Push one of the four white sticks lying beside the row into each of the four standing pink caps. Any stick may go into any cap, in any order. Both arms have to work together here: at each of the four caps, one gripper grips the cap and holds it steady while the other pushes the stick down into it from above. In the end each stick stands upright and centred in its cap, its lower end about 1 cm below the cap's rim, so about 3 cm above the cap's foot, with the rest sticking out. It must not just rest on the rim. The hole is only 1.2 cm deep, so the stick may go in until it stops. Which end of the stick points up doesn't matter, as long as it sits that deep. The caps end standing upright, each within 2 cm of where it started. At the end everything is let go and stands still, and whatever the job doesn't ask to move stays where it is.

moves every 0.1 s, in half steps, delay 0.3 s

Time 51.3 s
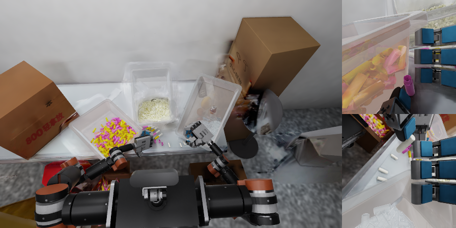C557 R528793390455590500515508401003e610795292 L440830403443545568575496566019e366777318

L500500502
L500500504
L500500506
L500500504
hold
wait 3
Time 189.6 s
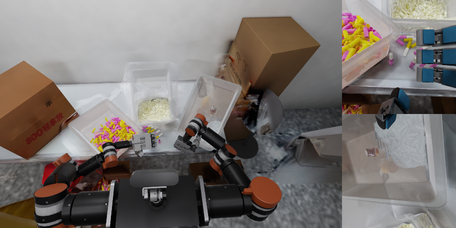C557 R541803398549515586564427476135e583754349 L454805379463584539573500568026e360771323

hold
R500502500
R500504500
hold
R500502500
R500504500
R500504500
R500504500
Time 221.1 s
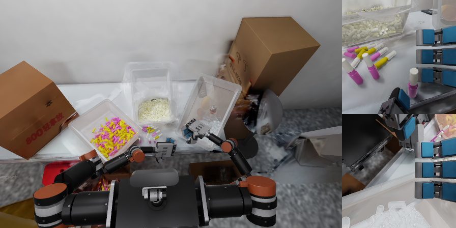C557 R530797390480594471524476406013e621786315 L487830389468563570588492547025e394768325

L500502500477474481500
L498502500479474479500
L500502500481478481500
L502502502483480483500
L504500504493488490500
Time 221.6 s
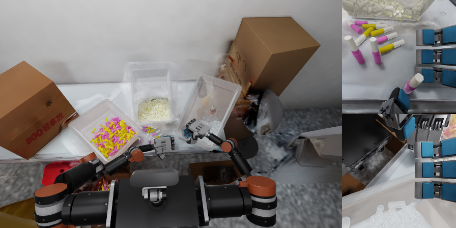C557 R530797390480594471524476406013e621786315 L487830389467583544571490570025e394771322

L504500504
L504500504
L504500504e501488512
Le499490510
hold
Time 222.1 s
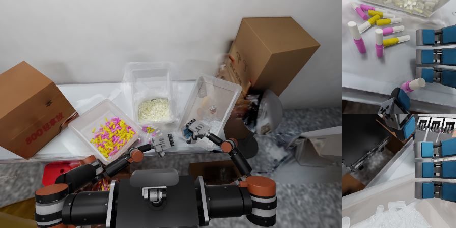C557 R530797390480594471524476406013e621786315 L488831390470589535563490577025e394773320

hold
hold
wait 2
L500500500500500500483
L500500500500500500483
hold
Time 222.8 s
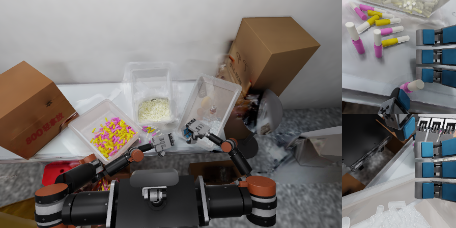C557 R530797390480594471524476406013e621786315 L488831390471589535563490577025e394772321

hold
hold
hold
hold
hold
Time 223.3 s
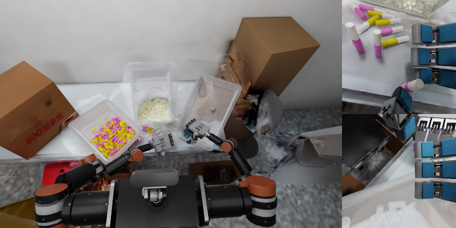C557 R530797390480594471524476406013e621786315 L488831390471589535563490577010e394772321

hold
L500494500
L500488502
L483480521500488500500
L464474540500474500500
L467486556502478502500
L474500565500482500500
L485504547500490500500
L495514522
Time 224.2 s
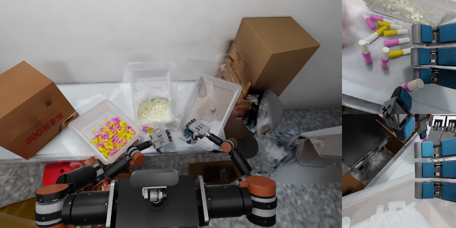C557 R530797390480594471524476406013e621786315 L484827396466589532554491584010e396774318

L498512508
L498508504
L500506500
hold
hold
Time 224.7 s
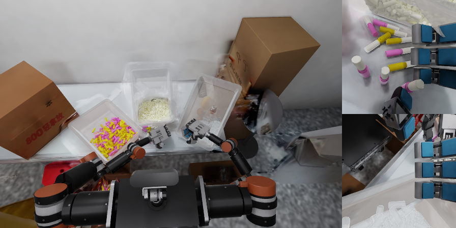C557 R530797390480594471524476406013e621786315 L481829404465589529549491587010e397769324

hold
L500502500
L500506502
L500506502
L500506500
L500504500
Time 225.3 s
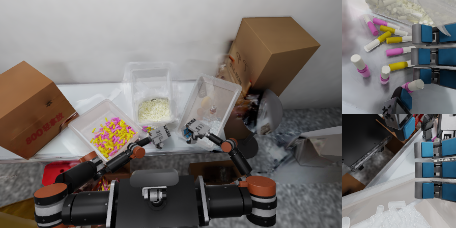C557 R530797390480594471524476406013e621786315 L481830404464589529549491587010e397768324

L500502500
hold
hold
hold
hold
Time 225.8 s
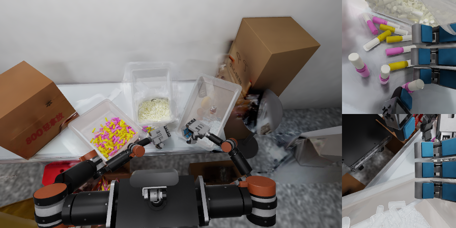C557 R530797390480594471524476406013e621786315 L481831404465589529549491587010e397767325

L500500500500498500519
L498500498500498500519
L496502494500500500509
L494502492
L496488496
L498476500
L498470500
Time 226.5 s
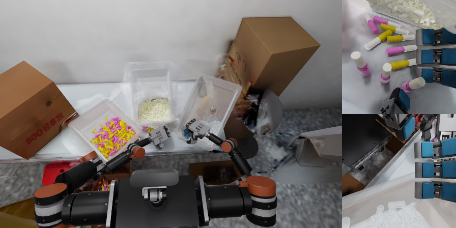C557 R530797390480594471524476406013e621786315 L481831404464589529549491587024e397768324

L498470500
L498472502
L496474502
L514462471500504498500
L530452440498510498500
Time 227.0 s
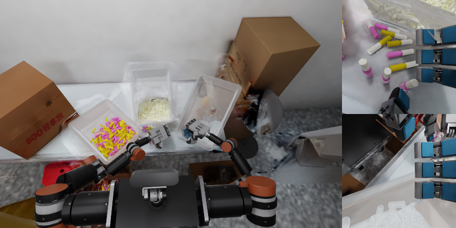C557 R530797390480594471524476406013e621786315 L481824403465589529549491587024e398773320

L521450425498512498500
L505448420498512498500
L486458431498510500500e459526481
L473466446498506500500e452518491
L474476466500502500500
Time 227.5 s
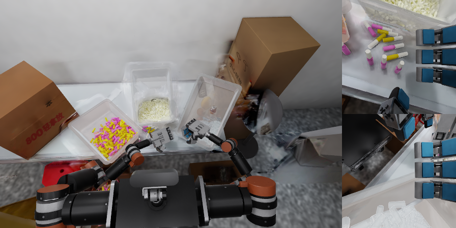C557 R530797390480594471524476406013e621786315 L486813389469590532557491581025e397778314

L479484479500500500500
L486490493
L492496504
L494498506
L492498508
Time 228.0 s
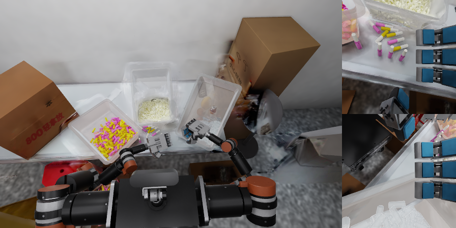C557 R530797390480594471524476406013e621786315 L483806377472590533564491577025e389782311

L492498508
L494498508
L496500504
hold
hold
hold
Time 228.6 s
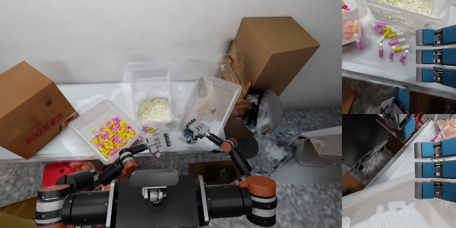C557 R530797390480594471524476406013e621786315 L482806377472590533562492578025e389782311

hold
hold
hold
hold
hold
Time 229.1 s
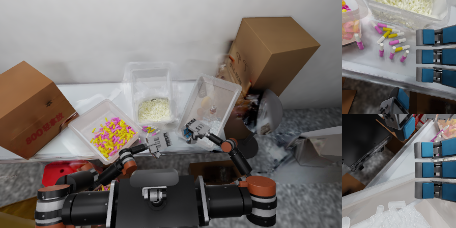C557 R530797390480594471524476406013e621786315 L482806377471590532562492578025e389782311

hold
hold
hold
hold
hold
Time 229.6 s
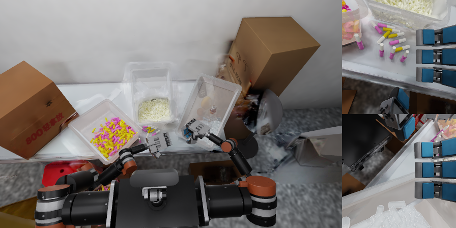C557 R530797390480594471524476406013e621786315 L482806377471590532562492578025e389782311

hold
hold
hold
hold
hold
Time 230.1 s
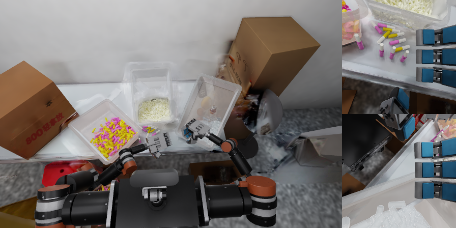C557 R530797390480594471524476406013e621786315 L482806377471590532562492578025e389782311

done
